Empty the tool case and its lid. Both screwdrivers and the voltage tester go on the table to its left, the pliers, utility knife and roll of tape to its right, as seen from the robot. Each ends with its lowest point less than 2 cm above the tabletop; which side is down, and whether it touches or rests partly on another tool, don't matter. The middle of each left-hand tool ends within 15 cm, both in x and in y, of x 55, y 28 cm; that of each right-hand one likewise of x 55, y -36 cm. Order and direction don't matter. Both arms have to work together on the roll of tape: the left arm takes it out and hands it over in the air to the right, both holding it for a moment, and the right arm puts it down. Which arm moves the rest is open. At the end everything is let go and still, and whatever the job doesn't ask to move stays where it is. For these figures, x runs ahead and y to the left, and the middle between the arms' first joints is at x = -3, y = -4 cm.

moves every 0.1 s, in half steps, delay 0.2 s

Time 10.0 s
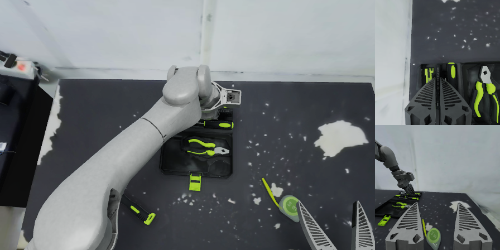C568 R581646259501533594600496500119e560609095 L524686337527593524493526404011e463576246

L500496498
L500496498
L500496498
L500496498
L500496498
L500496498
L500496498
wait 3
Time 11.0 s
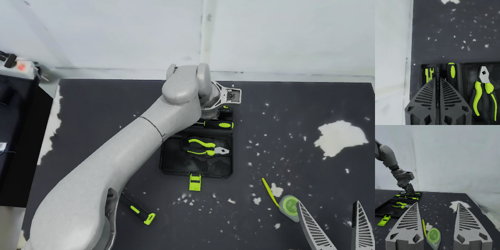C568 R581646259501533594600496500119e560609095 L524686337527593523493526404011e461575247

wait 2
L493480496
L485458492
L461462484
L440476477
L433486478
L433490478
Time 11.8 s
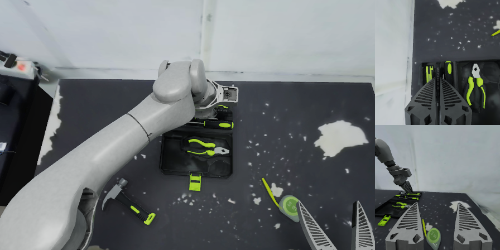C568 R581646259501533594600496500119e560609095 L518679333527594522493525403011e450572246

L432496475
L428500475
L454502485
L454502485
Re513500497 L444502474
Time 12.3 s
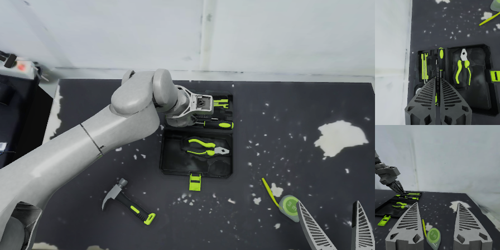C568 R581646259501533594600496500119e560609095 L503678327527593523494525403011e431571242

Re513500497 L429504471e434510468
L455504483e458512478
R491504512497494495460 L454510479
R481506526496488493460 L443506472
R475502535496486491460 L428502473
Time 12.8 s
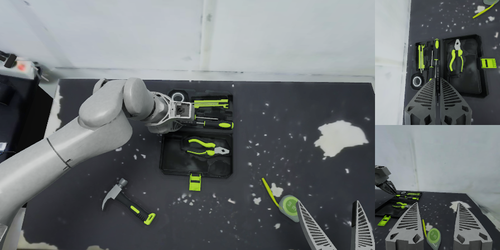C568 R580647260501534594600495501098e563612096 L491678321527593523494525403011e420572236

R484498525498492493460 L457502483
R482500531498490491470 L457504482
R474506541495484486494 L445504472
R469504550494480484500 L429506469
R484496533498488489500 L456506479
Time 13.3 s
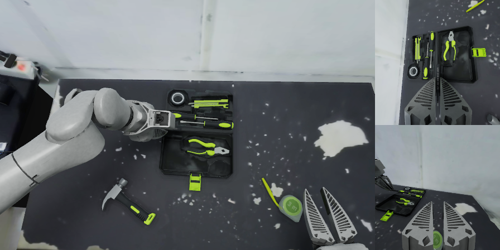C568 R574650267493539592599489513032e572624106 L477677315527593523495526403011e410571228

R483494535498488489500 L456506479
R476506541493484486500 L445504472
R471504551494482484500 L430506467
R479498534498488491500 L456506479
R480498532498488491500 L456506479
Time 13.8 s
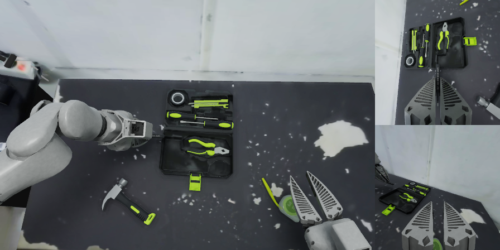C568 R568651277485545588594479527033e584638124 L463677309527593523495526403011e401569219

R470508538495482488500 L445504470
R464506547493480486500 L432506467
R480500530496488491500 L458506480e483508469
R479500536496486491500 L460518478e486512472
R465514545491480486500 L451536466
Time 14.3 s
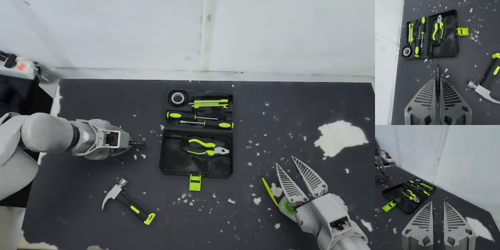C568 R562652285478550584588472539033e596644146 L451676305527593524495526404011e395568210

R471506544495482486500 L451530474
R474500549495480485500e555478604 L462540485
R463512553490474481500e561466624 L472554487
R486500548495484485500 L484542490
R484498550497486487500 L493534494
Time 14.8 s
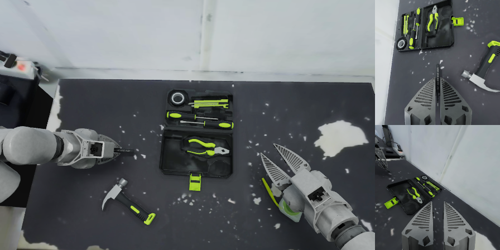C568 R552657295469560574575467558033e606642169 L442685299527593523495526403011e392570205

R466514549493480486500 L498536500
R480502551497484487500 L501532496
R477496554497484487500 L503522497
R464508557493482486500 L502518499
R470496565497484487500 L502518499
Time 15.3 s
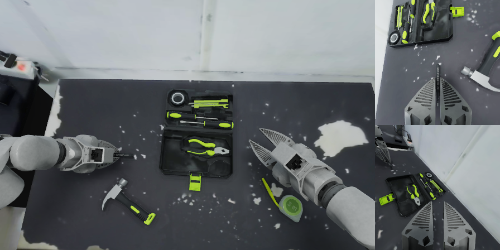C568 R546662305466568565561463570033e613633191 L440691299527593523495525403011e393573206

R472494567499482487500e508440586 L504512499
R469502569497480485500e501436589 L504506499
R477492569499484487500 L502504500
R475488570499482487500 L502504500500502500519
R465502568495478485500 L504504499500504500519
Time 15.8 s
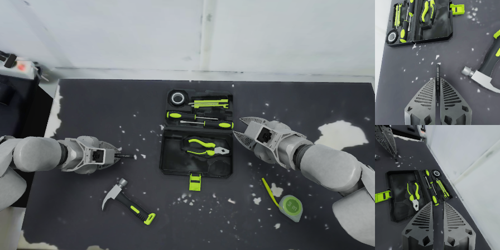C568 R537668318465576554544462582033e612621211 L440693299527593523495525403011e393573206

R468494564499482487500 L505504497500504500511
R466492564499482487500 L505504497
R461508561495478485500 L502504499
R464498557496482489500 L502504499
R462500557497480487500 L503490497
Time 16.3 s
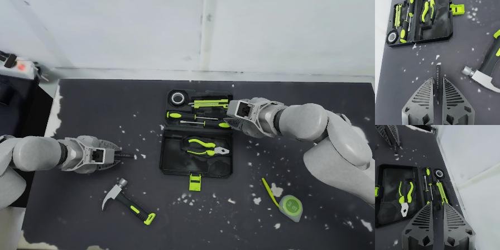C568 R529674330467584542523464590033e603611227 L440693299527593523495525403028e393573206

R462514555495478485500 L505476497
R464504549496480489500 L502472500
R470508538498486491500 L500468502
R478518530498488491500 L500466500
R480520522498490493500 L502468500
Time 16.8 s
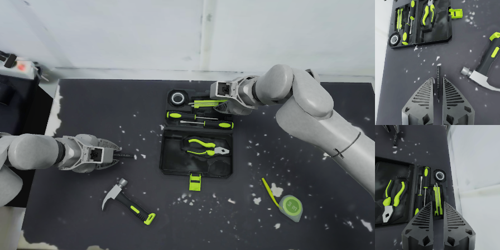C568 R522678342470589533506467594033e586603238 L440688298527594522494525403028e392572205

R483514519499492494500 L502474500
R489506510499494496500 L502484500
R493508504 L502488500e498506493
R497512503 L500488498e498506493
R499514504 L497506487
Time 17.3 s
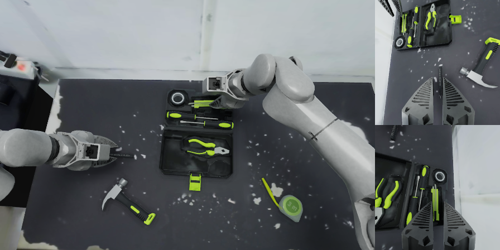C568 R519681345471591529500469595033e575601241 L441680300528593524494527404028e392570204

R500514502 L497500495
R500514502 L498496500
R500516502 L498492500
R500516502 L498492500
R500512500 L500494502
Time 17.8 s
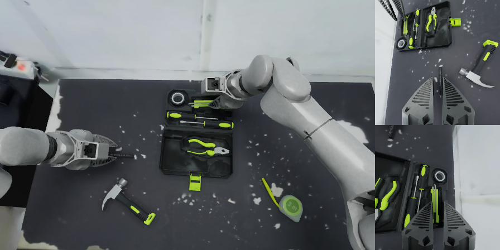C568 R519684346471591530500469595033e572601241 L441680298528593522494525403028e391570203

R502506499
R502504499
R504504501
R506504501
R504504501
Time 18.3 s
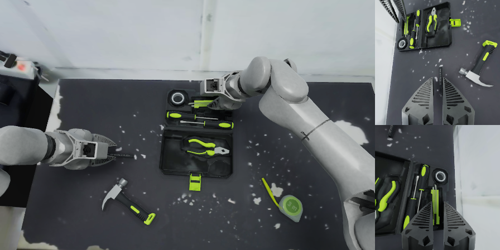C568 R518685346471591529499469595033e571602240 L441679298528593523494525403028e391570202

R504504501
R504504501
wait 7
R498504500
R496508499498500501500
R499506498
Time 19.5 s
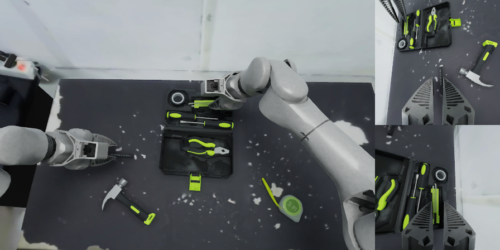C568 R519686346471591530499469595033e570602240 L441679298527593523494525403028e391570203

R495506497
R493506496496500501500
R495506497e471492501
R492500500498500501496
R494502501
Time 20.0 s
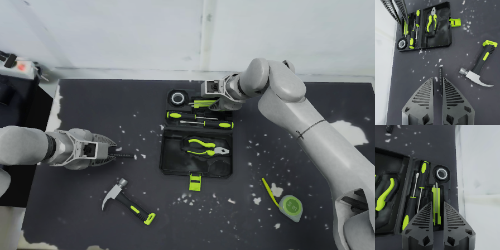C568 R519689346472592528499471596033e566602240 L441679298527593523494525403028e391570203

R492502498500500502495e500500500
R492502498e504502499
R500500502
R500500502
R496500501
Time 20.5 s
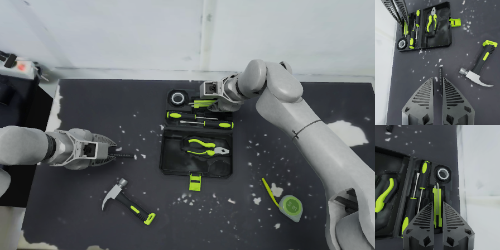C568 R518690346472592527499471596027e564601240 L441679298527593523494525403028e391570203

R494502499
R494500499
R496502499
R496502499
R494502499
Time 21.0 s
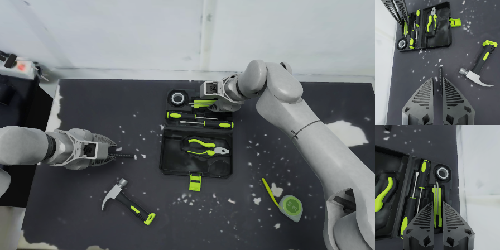C568 R519691346472592528499471596027e563601240 L441679298527593523494525403028e391570203

R496502499
R496502499
R496500499
R494500499
R496500499
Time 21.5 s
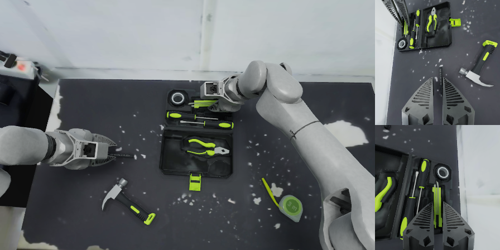C568 R519692346472592528499471596027e561601240 L441679298527593523494525403028e391570203

R496502499
hold
R500500500
R500500500
R498498500
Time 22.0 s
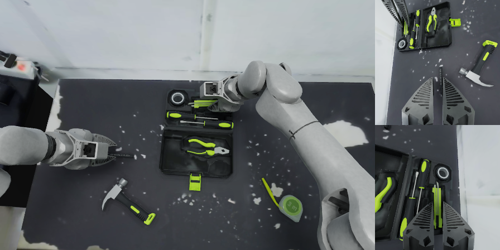C568 R518692346471592528499471596027e561601240 L441679298527593523494525403028e391570203

R499496498
R500494498
R504496499
R505498497
Re512502501
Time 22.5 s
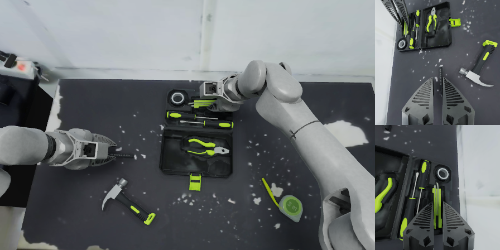C568 R518691346471592528498471596027e561601240 L441679298527593523494525403028e391570203

hold
hold
hold
R502500499
R500502498
R500502498500500498495
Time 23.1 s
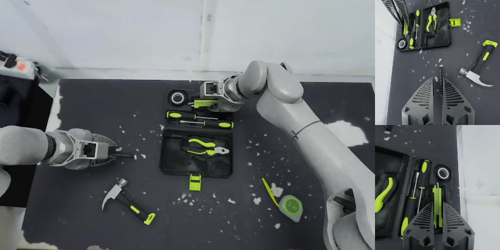C568 R518691346471592527499471596027e563602240 L441679298527593523494525403028e391570203

R500500500500500498495
R502500500500500500491
R501500502500500500493
R500500500500500500495
R500500500500500500495e506502499
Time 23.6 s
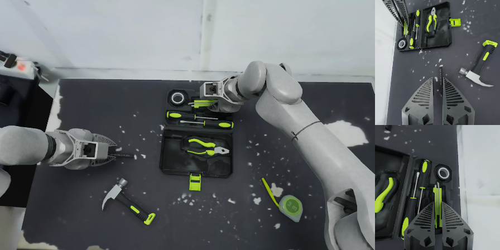C568 R518691345471592527499471596020e564602240 L441679298527593523494525403028e391570203

R500500500500500500495
R502496500500500500506
R500494500
R500488500
R500482500
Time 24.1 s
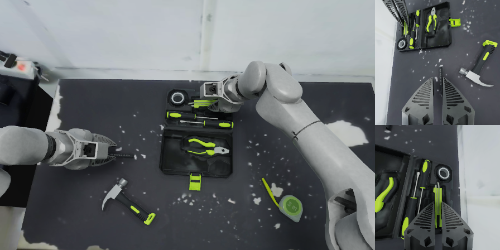C568 R518691345472592527498471596019e565601240 L441679298527593523494525403028e391570203

R500474502
R500470502
R500480502
R500490502
R498494500
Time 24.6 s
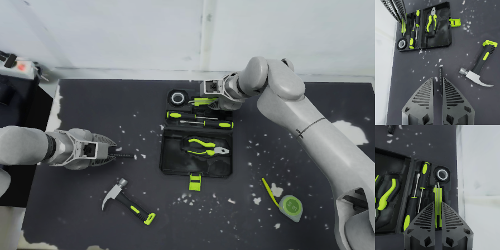C568 R519687345472592528498471596019e567601241 L441679298527593523494525403028e391570203

R496494499
R496496501
R496496501
R492494498
R492494498
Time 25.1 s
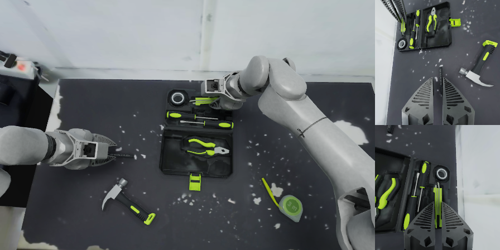C568 R520687346473592528499471596019e568600241 L441679298527593523494525403028e391570203

R496496499
R496496499
R496496499
R496496499
R496496499
R496496501
R498496501
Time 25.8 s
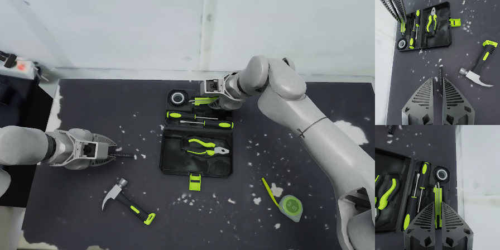C568 R519686345472592528498471596019e568600241 L441679298527593523494525403028e391570203

R496498499
R494498499
hold
hold
hold
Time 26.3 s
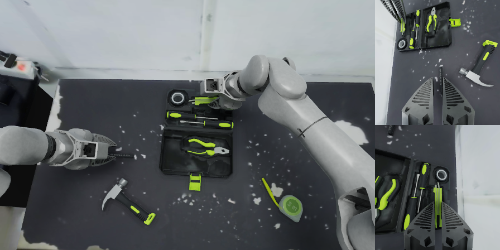C568 R519686346472592528499471596019e571600241 L441679298527593523494525403028e391570203

hold
R507476496
R516452492
R546460486
R564476480
R576488473
R552496482
R552500482
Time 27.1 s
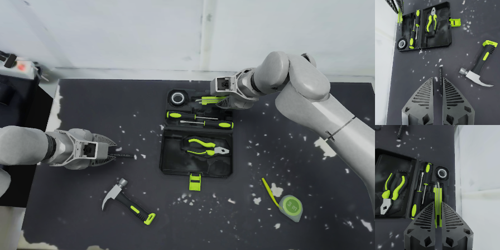C568 R528678341471592528498471596019e585599240 L441679298527593523494525403028e391570203

R559502475
R575504471
R555504478
R555504478
R562502472
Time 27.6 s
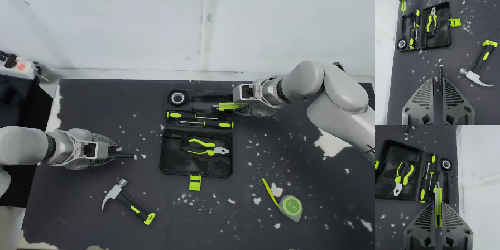C568 R541678335472592528498471596019e601600235 L441679298527593523494525403028e391570203

R573502470
R551502477
R551502477
R558500473
R571502470
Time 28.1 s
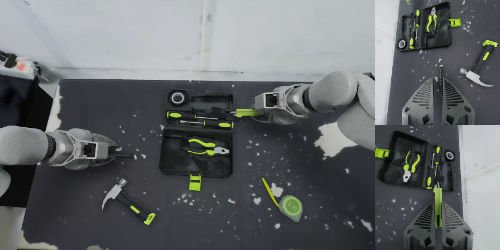C568 R555678329472592528498471596019e612599228 L441679298527593523494525403028e391570203

R551502477
R551502477
R558500473
R569502469
R549502477
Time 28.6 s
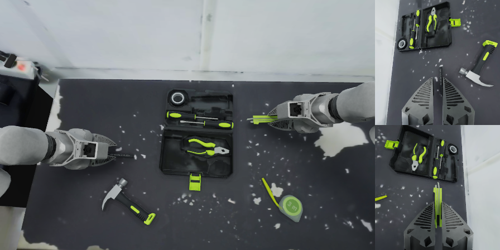C568 R569678323472592528498471596019e622598220 L441679298527593523494525403028e391570203

R549508477
R558514473
R566516473
R553534478 L525500508498500501495
R541554483 L547500517498500501495
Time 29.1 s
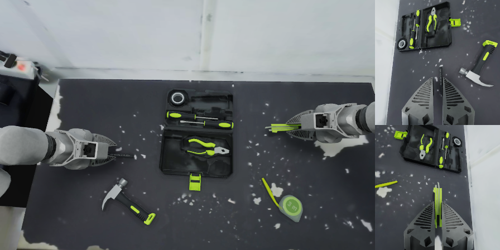C568 R584680316472592527498471596019e629597212 L441679298527593523494525403028e392570204

R524556485 L564498524498500501495
R513548489 L568498525
R505538495 L568496526498502501500
R501530496 L566496526496502501500
R501522496 L568498526
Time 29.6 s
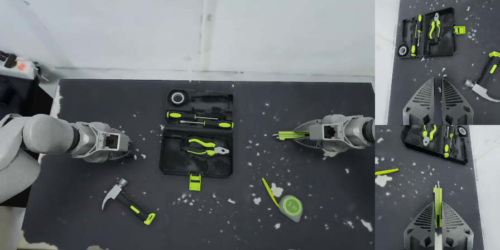C568 R589690315471592528499471596019e630599208 L455679304526594520493523403021e397572213

R502520499 L568500526496500501500
R502514499 L568500525
R502510499 L572498527498500501500
R502506499 L570500525495502503500
R502506499500498498517 L570500525
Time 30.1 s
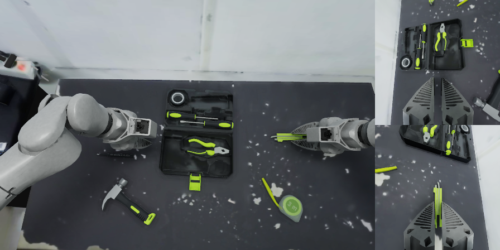C568 R589693314471592527499471596019e630601208 L472678310526595517493520402021e408574226

R502506499500498498517 L572498525498500501500
R504506499500498498511 L568498525496500501500e565486546
R505506497 L568498525e570482543
R505506497 L575488532498502500500
R503506497 L574494528
